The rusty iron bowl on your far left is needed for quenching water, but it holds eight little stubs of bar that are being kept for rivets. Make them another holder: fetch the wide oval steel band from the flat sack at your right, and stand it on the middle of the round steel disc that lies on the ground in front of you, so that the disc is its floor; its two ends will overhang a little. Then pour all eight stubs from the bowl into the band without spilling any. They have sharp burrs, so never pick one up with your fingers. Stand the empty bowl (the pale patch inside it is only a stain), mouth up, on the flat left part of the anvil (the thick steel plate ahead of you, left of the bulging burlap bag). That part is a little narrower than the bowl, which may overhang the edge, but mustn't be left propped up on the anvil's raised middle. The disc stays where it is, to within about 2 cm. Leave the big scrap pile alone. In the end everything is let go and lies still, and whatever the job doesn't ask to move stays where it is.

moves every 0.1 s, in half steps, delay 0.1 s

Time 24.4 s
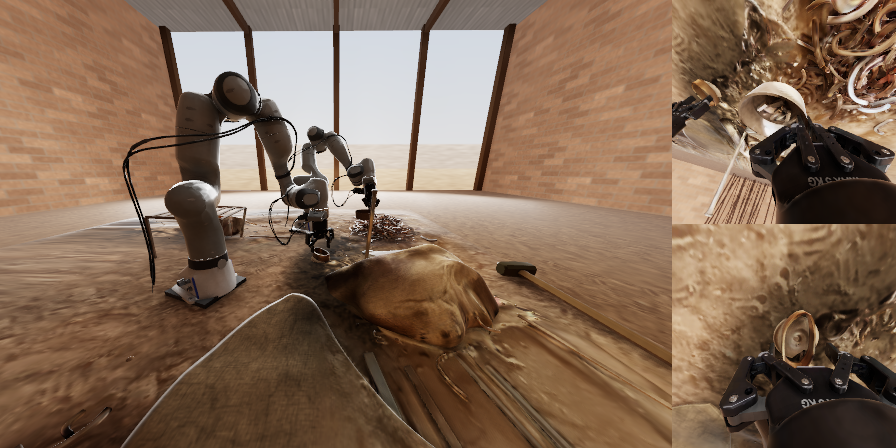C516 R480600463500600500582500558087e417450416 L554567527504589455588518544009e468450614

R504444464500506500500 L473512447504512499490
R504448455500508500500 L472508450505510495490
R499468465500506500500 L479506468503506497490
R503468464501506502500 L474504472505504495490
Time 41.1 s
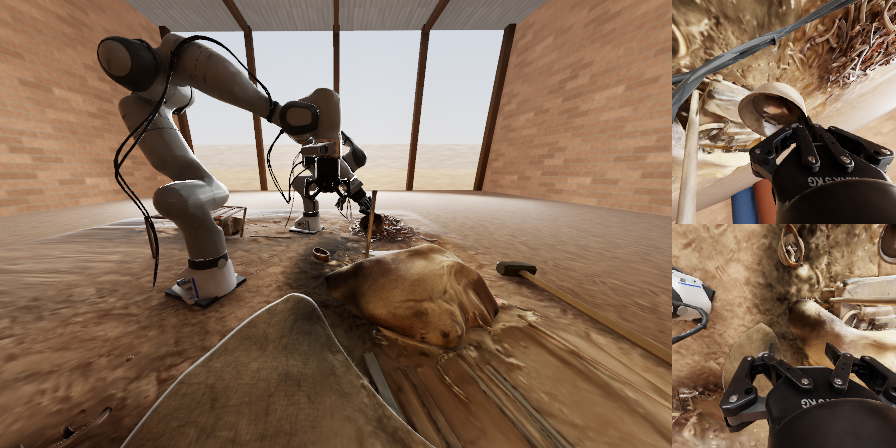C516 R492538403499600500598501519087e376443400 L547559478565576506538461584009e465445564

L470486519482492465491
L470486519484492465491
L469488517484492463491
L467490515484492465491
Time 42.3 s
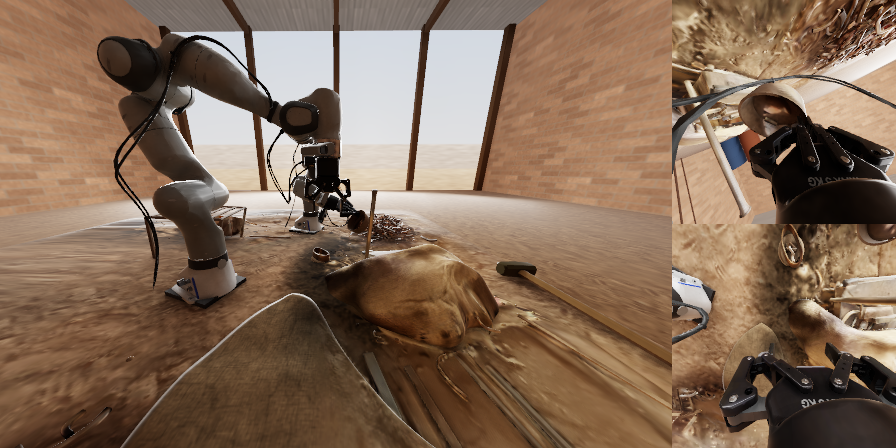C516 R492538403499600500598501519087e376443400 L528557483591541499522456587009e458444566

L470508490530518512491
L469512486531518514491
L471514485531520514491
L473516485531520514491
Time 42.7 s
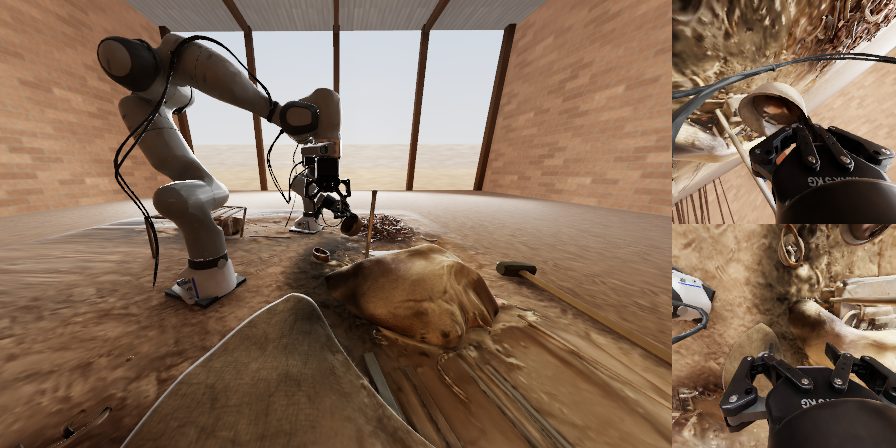C516 R492538403499600500598501519087e376443400 L522559481587550497536442573009e457443569

L472518487531518514491
L470522483529518515491
L470524481530518517491
L470530483530520517491
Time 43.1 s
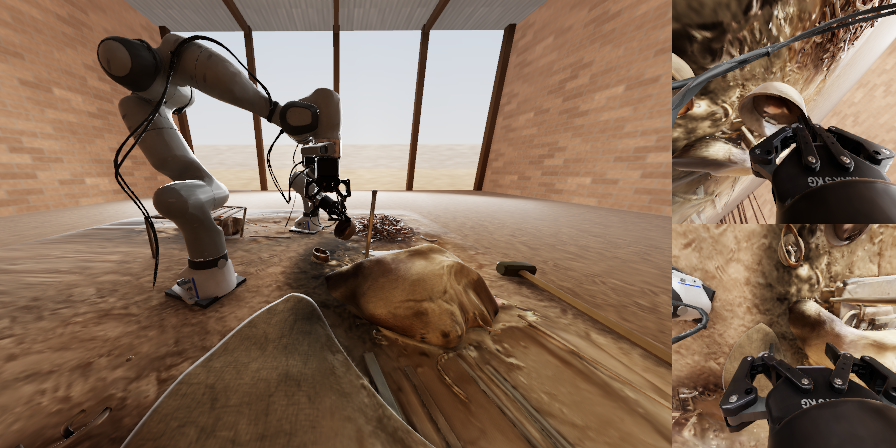C516 R492538403499600500598501519087e376443400 L515564478579561497554433550009e457444567

L470528481530518517491
L470530483527518515491
L475526484524514512491
L482522488519512509491
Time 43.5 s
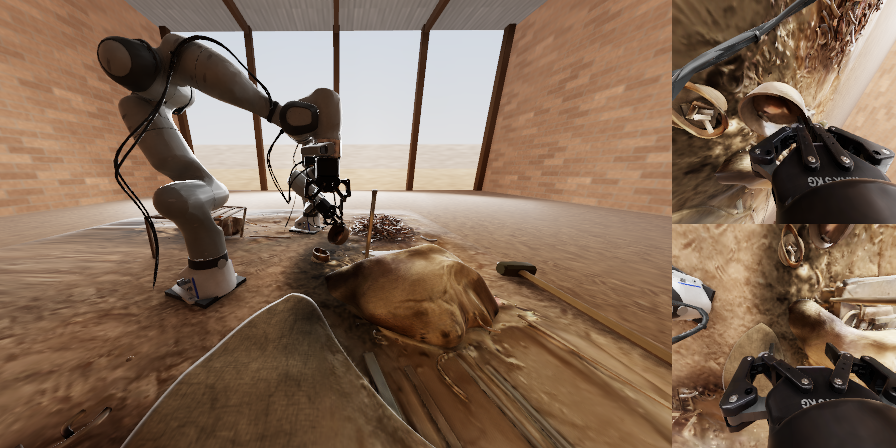C516 R492538403499600500598501519087e376443400 L509570475572570501566432531009e458444563

L490510494510506506491
L493506496507504504491
L490508494510506506491
L490512494510506506491
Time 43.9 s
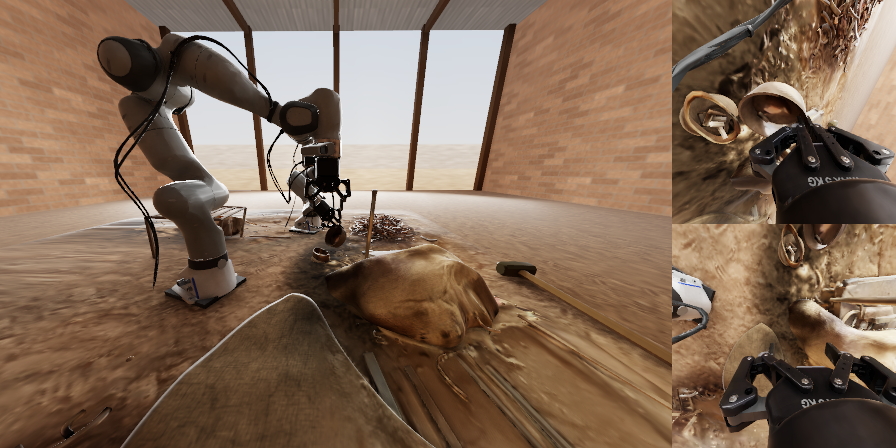C516 R492538403499600500598501519087e376443400 L506574474567574504572433520009e458445559

L492510492509506504491
L493506496507506502491
L492506494507506504491
L493508496509506504491
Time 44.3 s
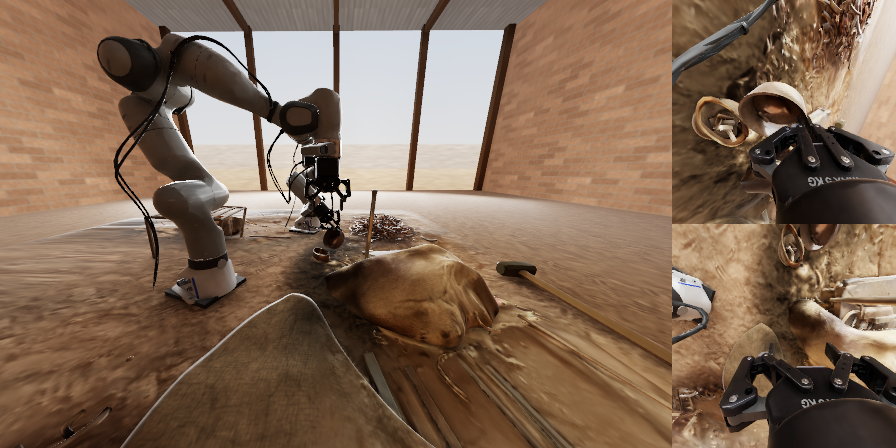C516 R492538403499600500598501519087e376443400 L504576473565576505575435514009e459446557

L495508497507504502491
hold
hold
L502496499
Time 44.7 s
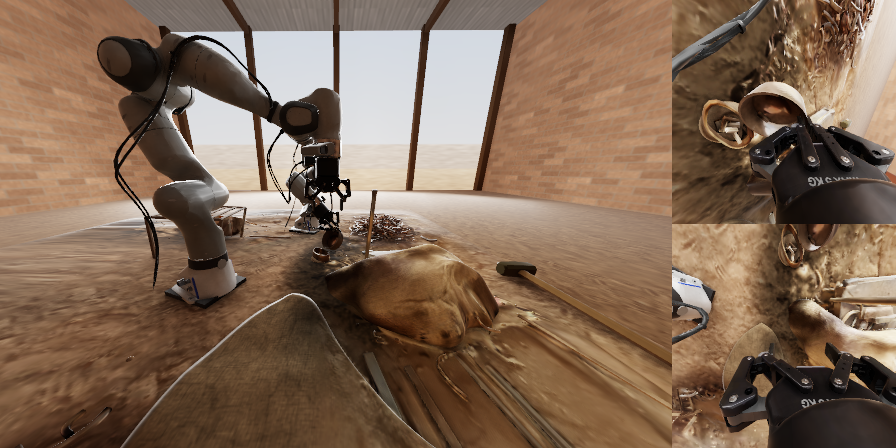C516 R492538403499600500598501519087e376443400 L503578472564577507576436510009e459446556

L502496499
hold
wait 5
L495498504503500497491
L487498506506500492491
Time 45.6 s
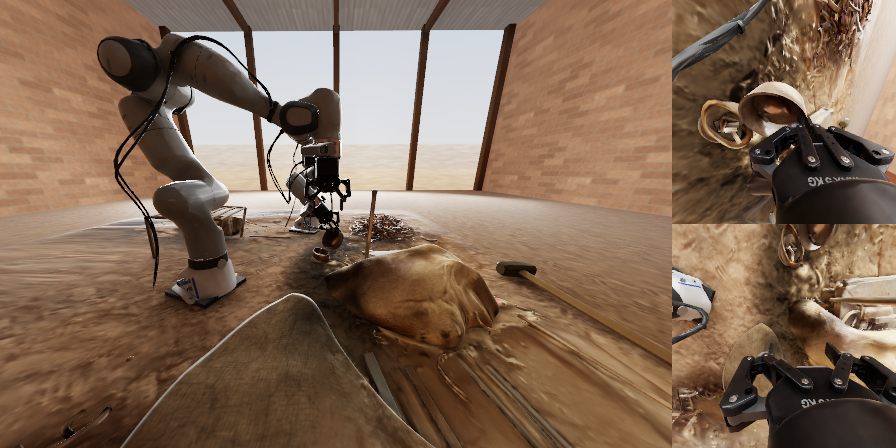C516 R492538403499600500598501519087e376443400 L504577472564576507576435509009e459446555

L469496508512500482491
L459496509515500477491
L458494507518500474491
L465494501518500474491
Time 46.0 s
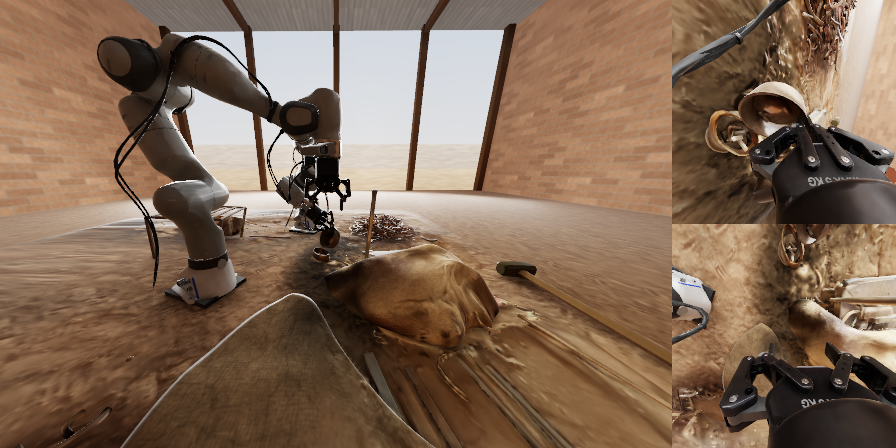C516 R492538403499600500598501519087e376443400 L497576475574566513567425502009e456448551

L476494494518498474491
L478496487516498477491
L484494486515498479491
L486494487514500482491
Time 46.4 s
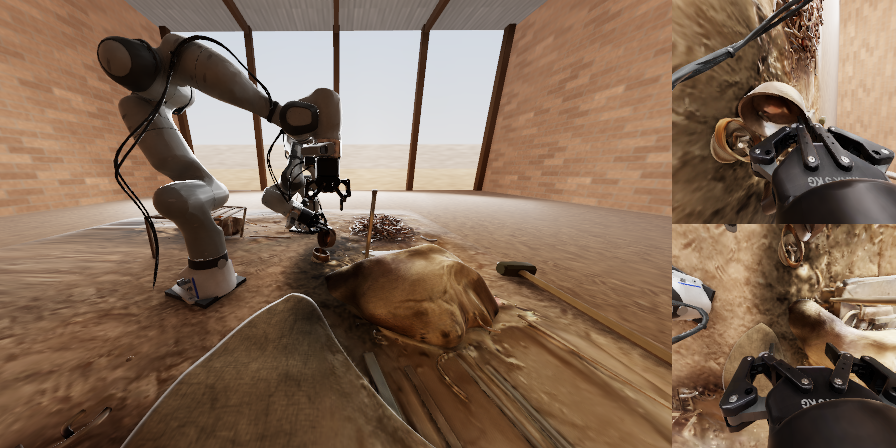C516 R492538403499600500598501519087e376443400 L492574474584550520553415492009e453453541

L487496489510500485491
L487498491509500487491
L490496492509500487491
L490496492511500487491
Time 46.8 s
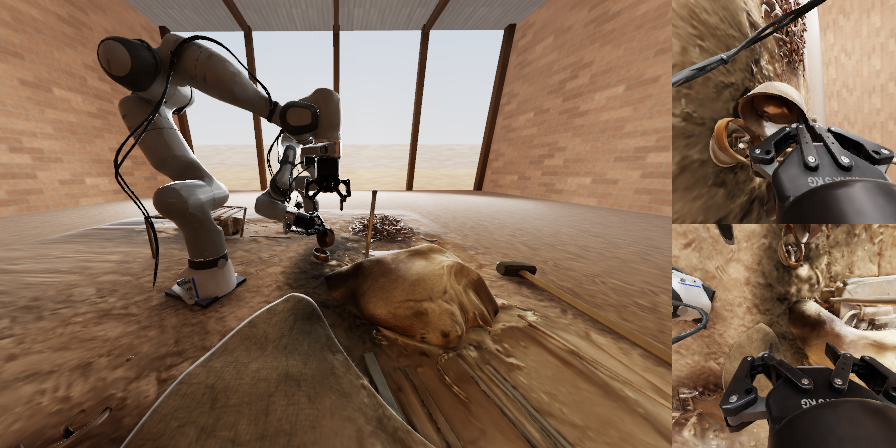C516 R492538403499600500598501519087e376443400 L490574472588541523544411487009e450457534

L487498491511500487491
L489498491511498487491
L490498492509498487491
L488498493509500487491
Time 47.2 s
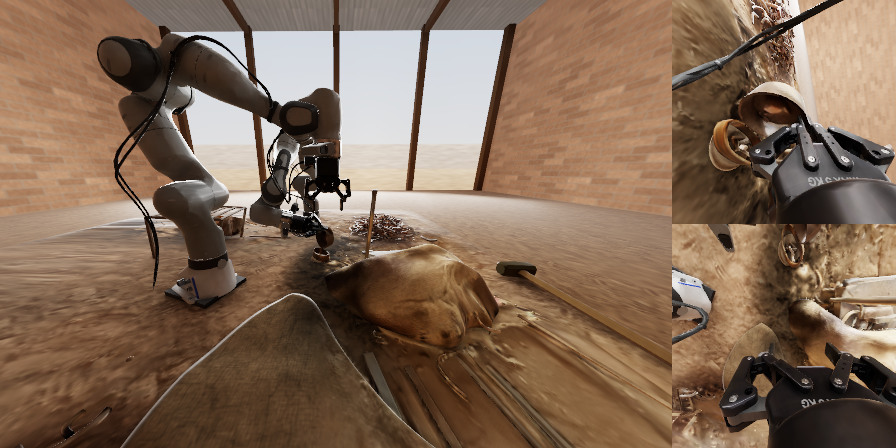C516 R492538403499600500598501519087e376443400 L487573470592529526535408480009e448463528

L487500491511500487491
L490500492511500487491
L489502491510500485491
L489500491510500485491
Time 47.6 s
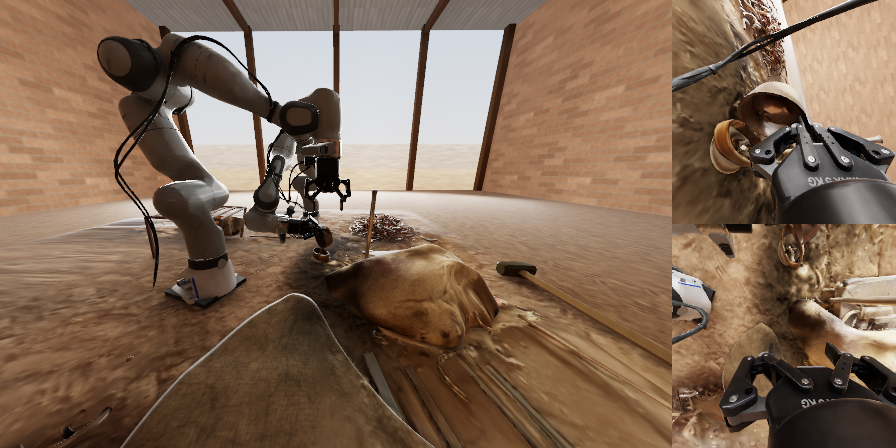C516 R492538403499600500598501519087e376443400 L485573468594519527526407474009e444468522

L485500490512500484491
L484502488514498484491
L487502489514498482491
L487504489512500482491
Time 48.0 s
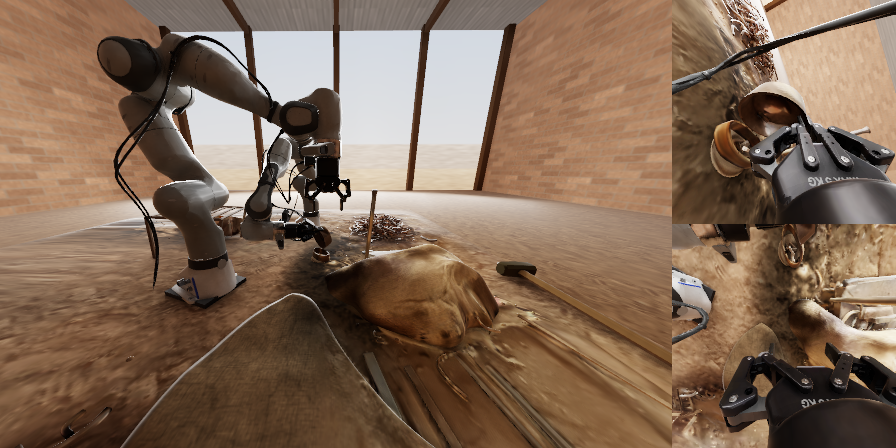C516 R492538403499600500598501519087e376443400 L482573466596506529516407466009e440476517

L489502491509500487491
L490500494509500489491
L492500492511498489491
L492504494509500487491
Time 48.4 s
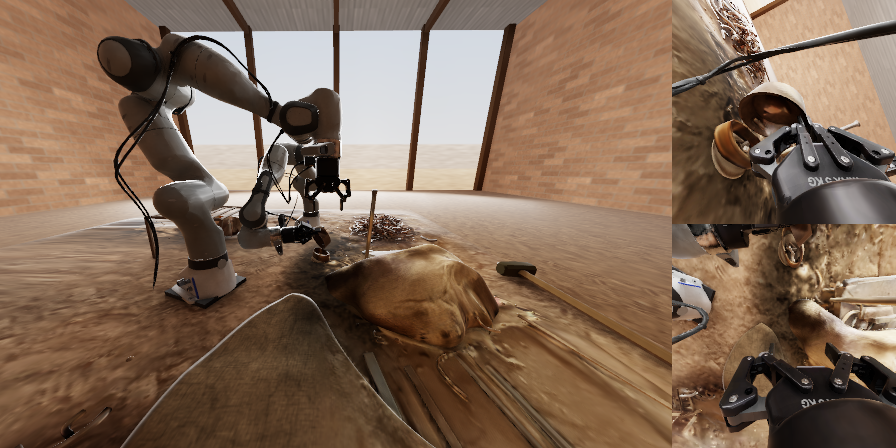C516 R492538403499600500598501519087e376443400 L480573465596495528507409460009e437483513

L492506494508500490491
L493502498506500492491
hold
hold
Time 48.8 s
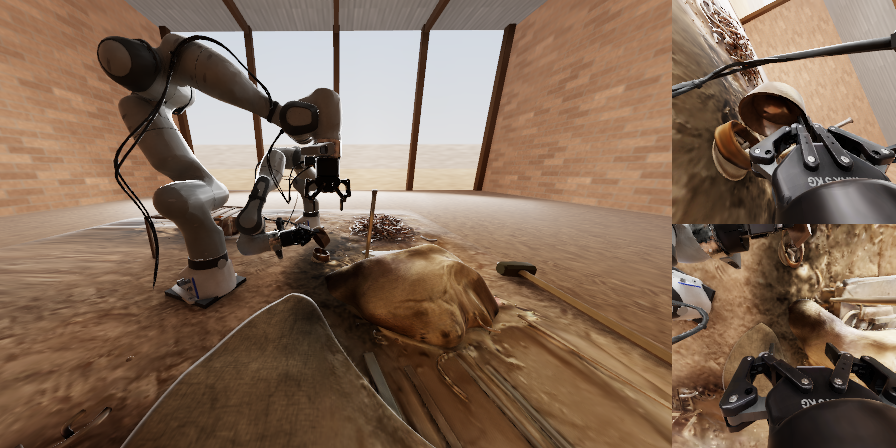C516 R492538403499600500598501519087e376443400 L478573464595488528501410456009e434488511

hold
hold
hold
hold
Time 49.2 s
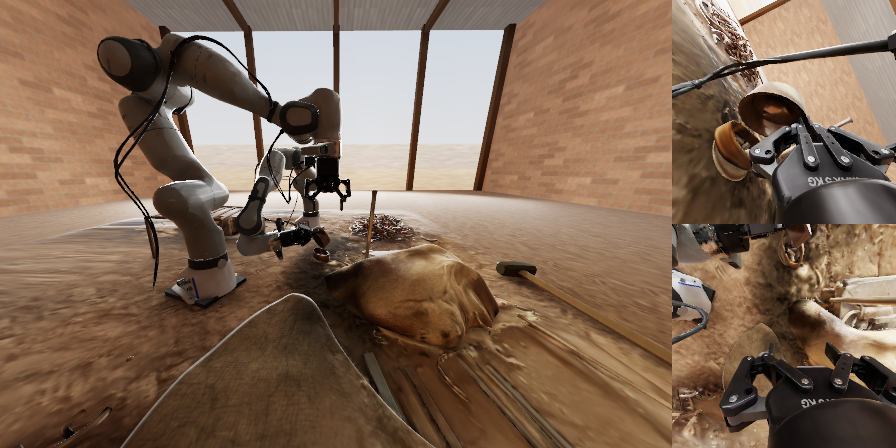C516 R492538403499600500598501519087e376443400 L478573464595487528501410456009e434488511

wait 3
L505494503497500505491
L510486506496500507491
L523470516490500515491
L532460524485498521491
L545458527481500528491
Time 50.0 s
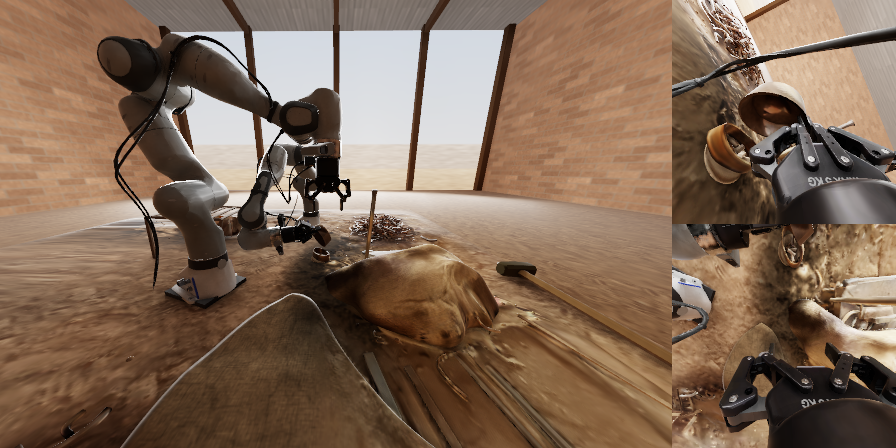C516 R492538403499600500598501519087e376443400 L481569465596495528507409460009e437481514

L552460525479500531491
L560474523479502531491
L563484518481500530491
L565494511481502530491
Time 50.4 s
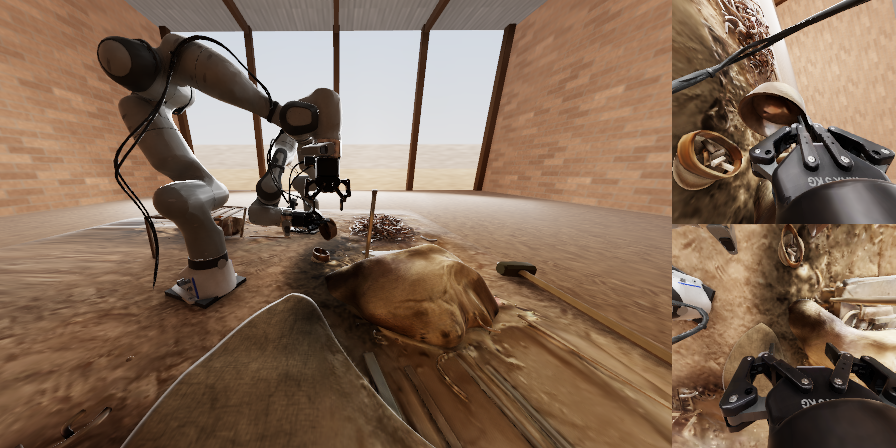C516 R492538403499600500598501519087e376443400 L492562469594519528527407473009e447462529

L566498507481502528491
L568500504481502528491
L565500503481502528491
L566502500479502531491
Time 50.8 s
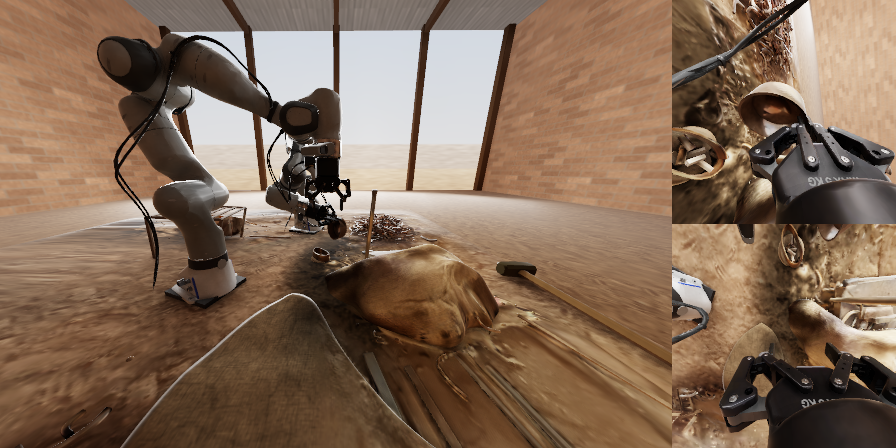C516 R492538403499600500598501519087e376443400 L506561470588541523545412486009e455452543

L567502502479502531491
L566506498480502532491
L563506495480500532491
L561508494478500533491
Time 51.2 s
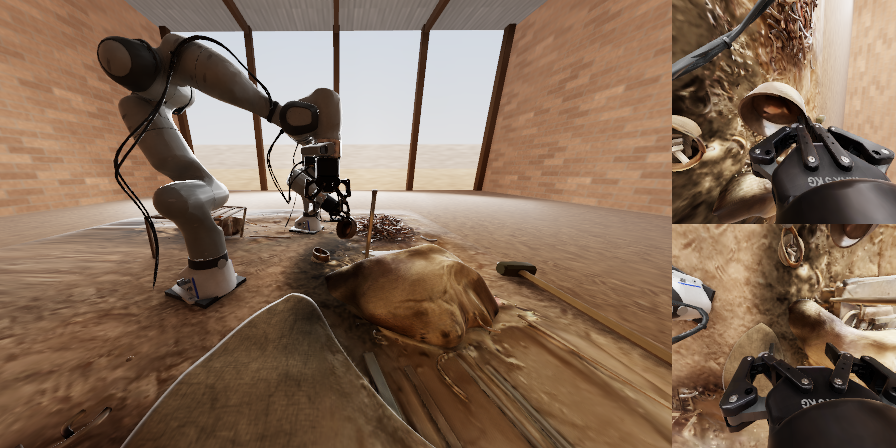C516 R492538403499600500598501519087e376443400 L519561470578560516561421496009e459447553

L561508494478502533491
L558512490476502534491
L555512489476500534491
L552514484478500533491
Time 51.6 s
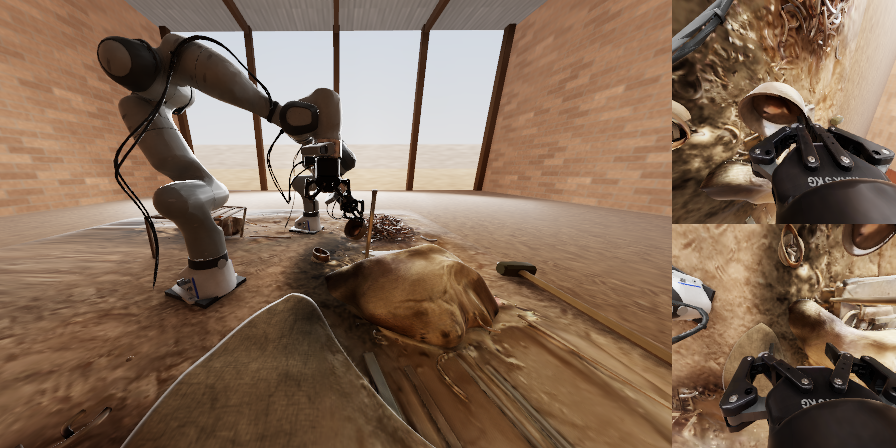C516 R492538403499600500598501519087e376443400 L534564469560580504580440507009e464446560

L553514481478500533491
L554516477476500534491
L553516475476502534491
L547518475476502534491
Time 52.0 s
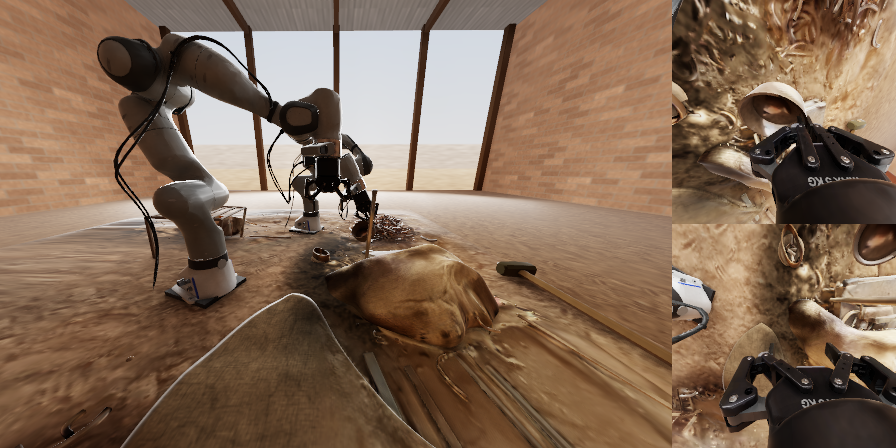C516 R492538403499600500598501519087e376443400 L545568467539591491591462514009e470447558

L546516471476500534491
L545516467474500534491
L547516466474500532491
L546518464476500532491
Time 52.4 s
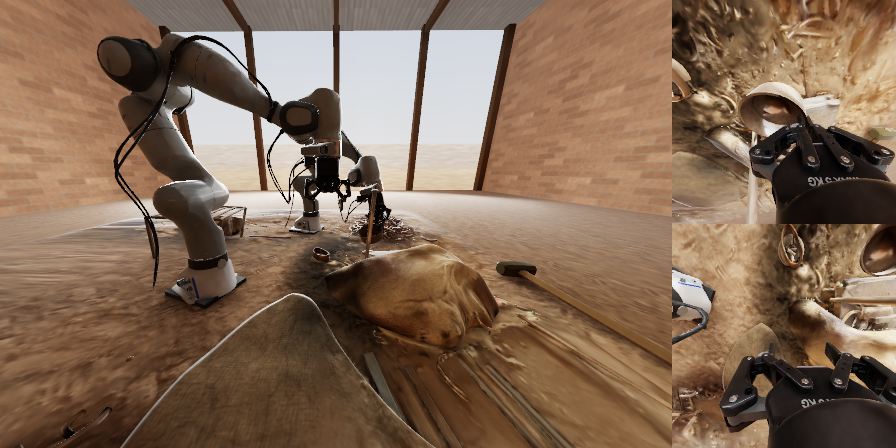C516 R492538403499600500598501519087e376443400 L554573463516596476598488517009e478451553

L548518462479498529491
L547514458480498524491
L540512464484498519491
L532510473488498516491
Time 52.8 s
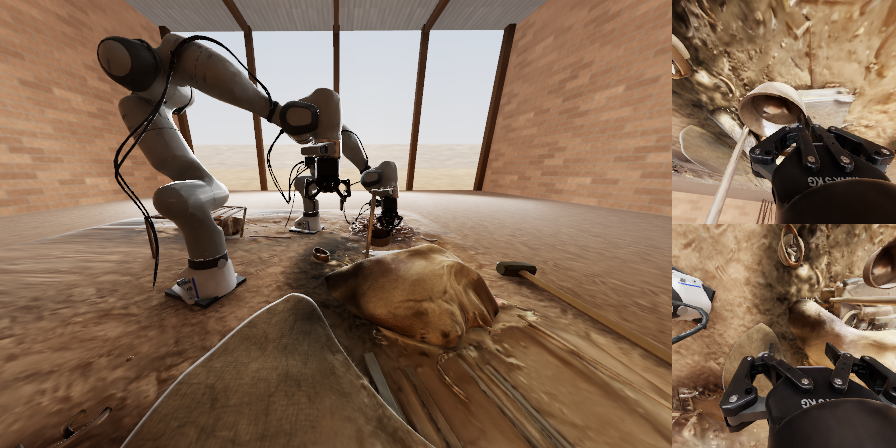C516 R492538403499600500598501519087e376443400 L563578456498593464598509517009e490458549

L520500482492498508491
L519498485493496506491
L515500486493496506491
L520502482494496508491
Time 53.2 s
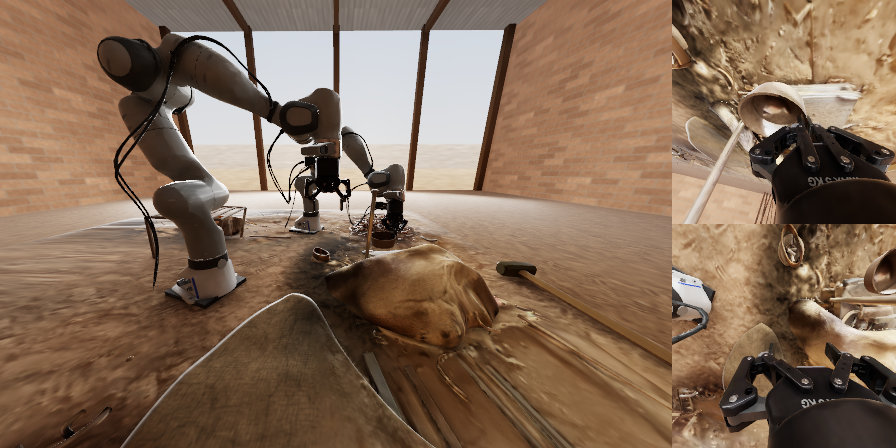C516 R492538403499600500598501519087e376443400 L566580453491591460597516516009e496462547

L522504488493496506491
L517500487493498506491
L510496491495498504491
L512496491497496503491
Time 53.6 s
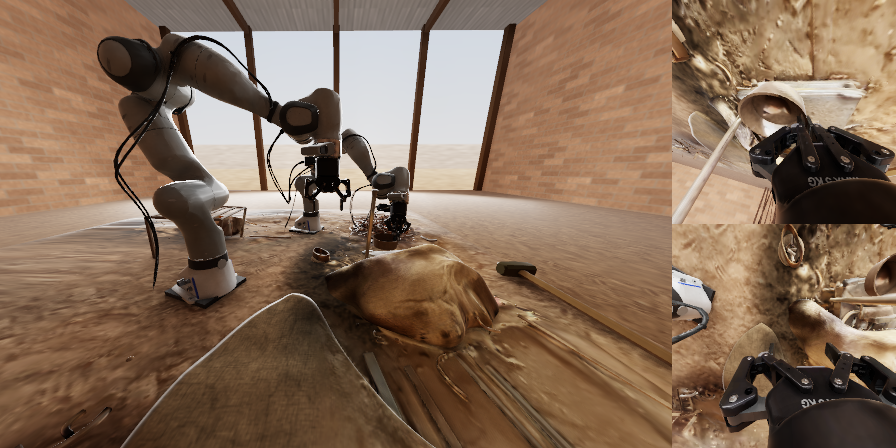C516 R492538403499600500598501519087e376443400 L568581451487590457597521515009e499465546

L514498490495496504491
L514500490495496505491
L513498494
L509492495
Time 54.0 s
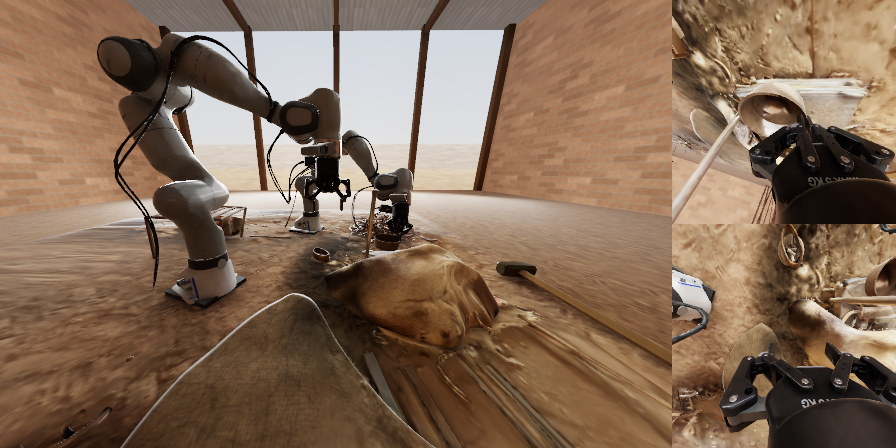C516 R492538403499600500598501519087e376443400 L570582450485589456596524515009e501466546

L505492496
L506494498
L506494498
L506494498
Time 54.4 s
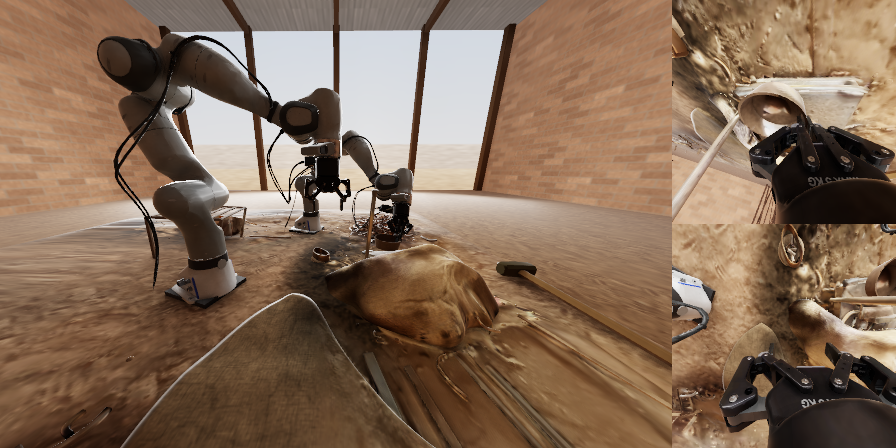C516 R492538403499600500598501519087e376443400 L570582449485588456596524515009e502467546

L504496499
hold
hold
hold
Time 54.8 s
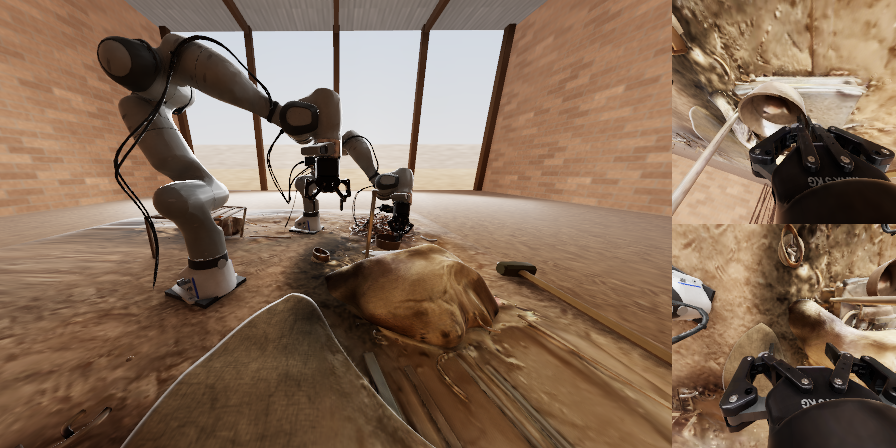C516 R492538403499600500598501519087e376443400 L570582449485588455596524516009e502467546

L500502500
L500506500
L500510500
L501514498
L501514498
L501514498
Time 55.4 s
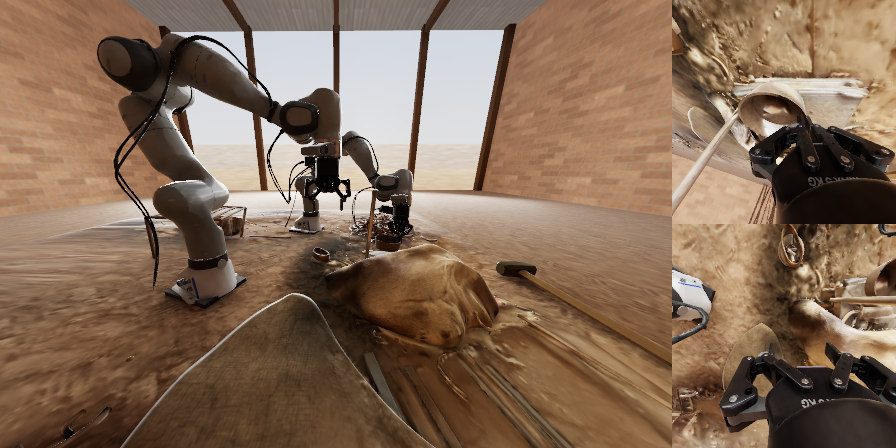C516 R492538403499600500598501519087e376443400 L570584449486588455596524517009e502467546

L501512498
L502510499
L502510499
L501512498
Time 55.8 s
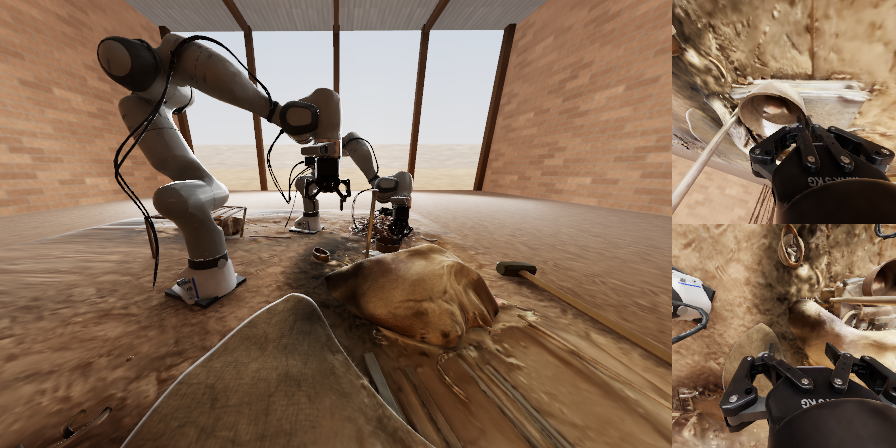C516 R492538403499600500598501519087e376443400 L570586449486588455596524517009e503468545

L501516498
L501516498
L503512497
L501510498
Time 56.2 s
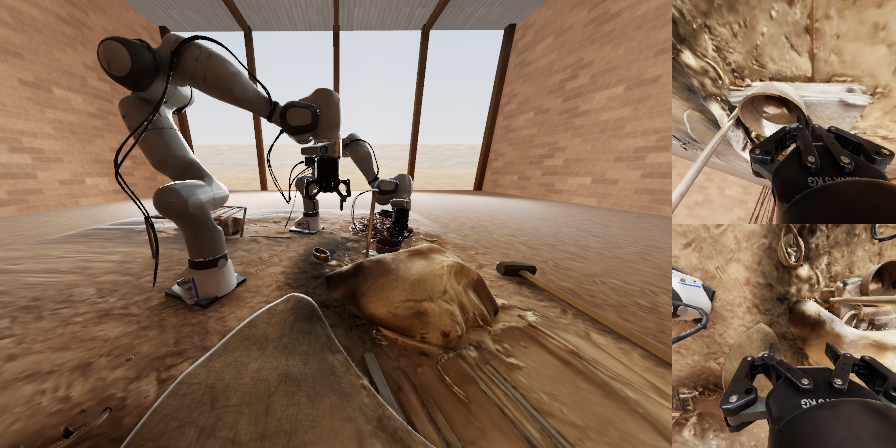C516 R492538403499600500598501519087e376443400 L570589449486588455596524517009e504469544

L501512498
L502518499
L500500500
hold
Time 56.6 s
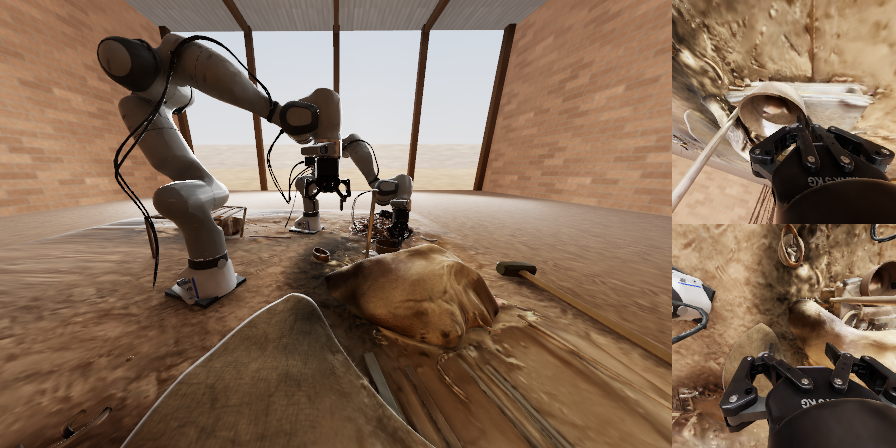C516 R492538403499600500598501519087e376443400 L570589449485588455596524517009e504470544

hold
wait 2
L500502500500500500540
L500502500500500500540
L500502500500500500540
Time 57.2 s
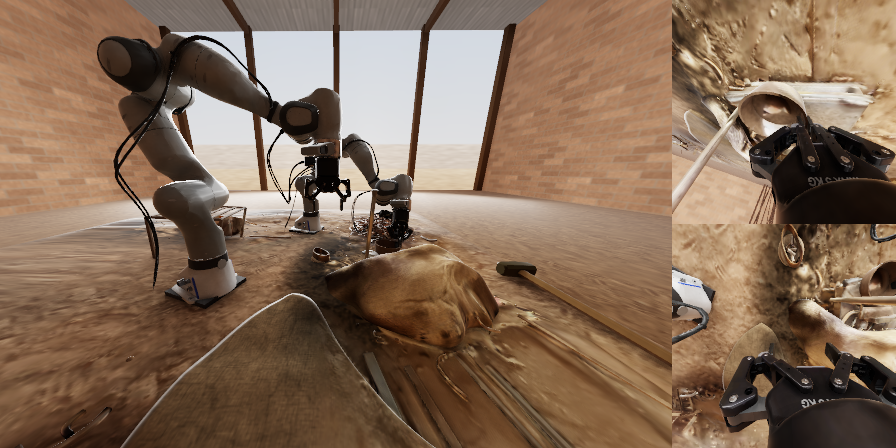C516 R492538403499600500598501519087e376443400 L570589449486588455596524517014e504470544

L499504502500500500531
L501504502500500500522
L502504499500500500513
L502502499
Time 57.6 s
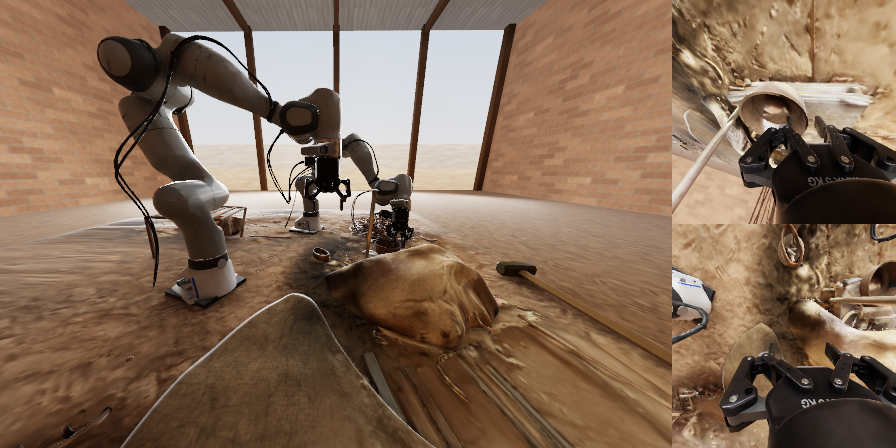C516 R492538403499600500598501519087e376443400 L570589449486588455596524517048e504470544

hold
hold
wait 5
L500492500
L502484501
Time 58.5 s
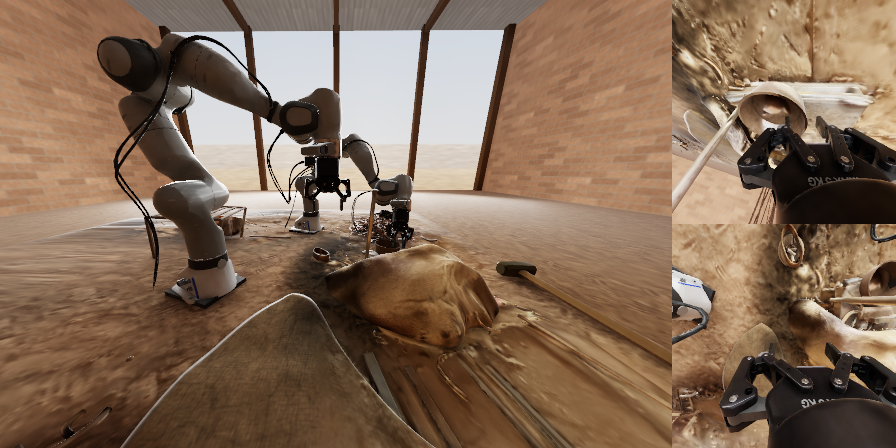C516 R492538403499600500598501519087e376443400 L570589449485588455596524517049e504470545

L505464505
L508452506
L506434513
L501424520
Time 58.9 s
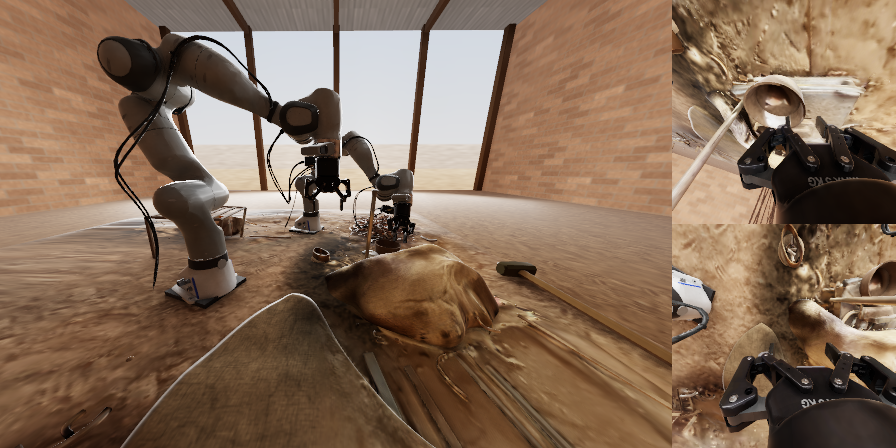C516 R492538403499600500598501519087e376443400 L571582450486588454596524516049e502467546

L496414532
L492410538
L494434531
L495460520
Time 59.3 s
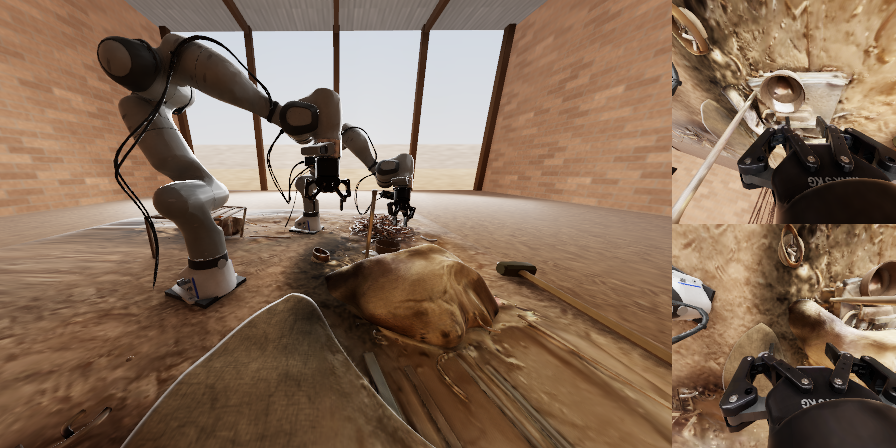C516 R492538403499600500598501519087e376443400 L571563455486588454596524516049e495459552

L498492509
hold
hold
hold
hold
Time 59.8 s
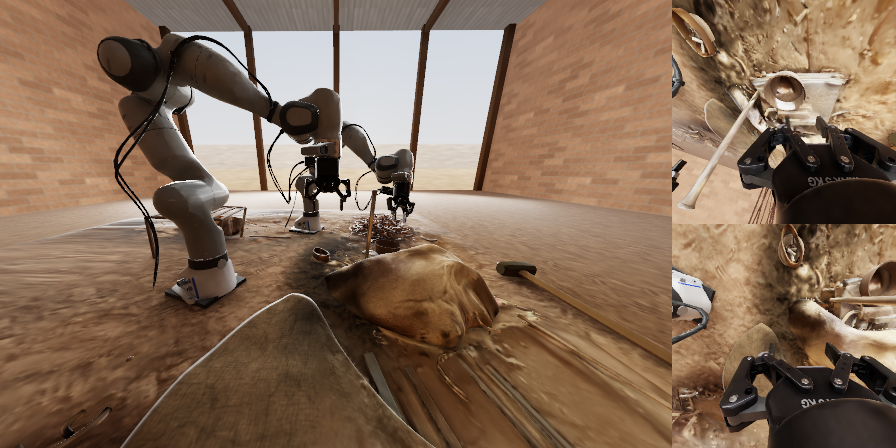C516 R492538403499600500598501519087e376443400 L571560457485588455596524516049e493457554

hold
hold
hold
hold
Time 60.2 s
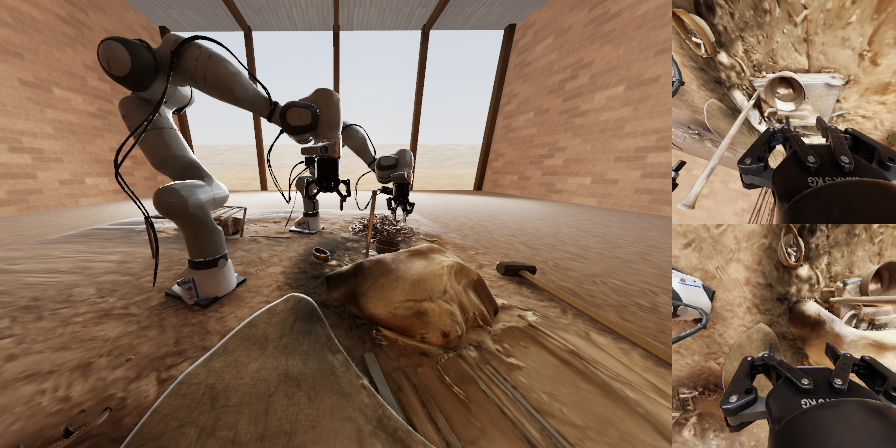C516 R492538403499600500598501519087e376443400 L571560457485588455596524517049e493457554

hold
hold
hold
hold
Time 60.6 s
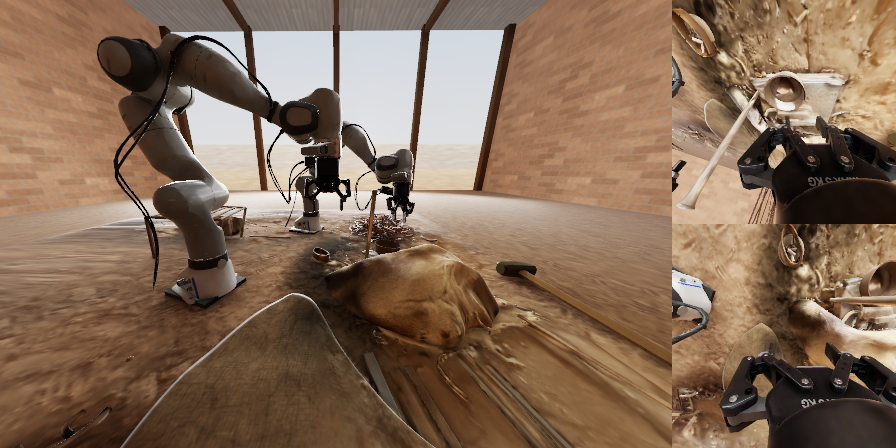C516 R492538403499600500598501519087e376443400 L571560457485588455596524517049e493457554

hold
hold
hold
hold
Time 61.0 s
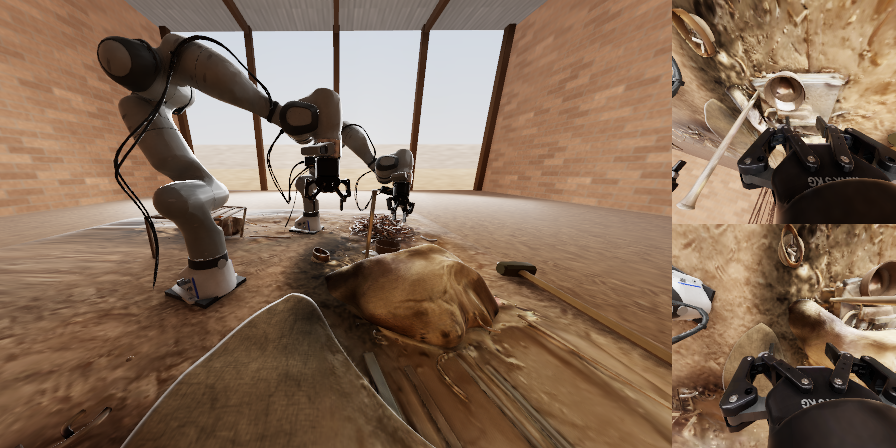C516 R492538403499600500598501519087e376443400 L571560457485588455596524517049e493457554

done
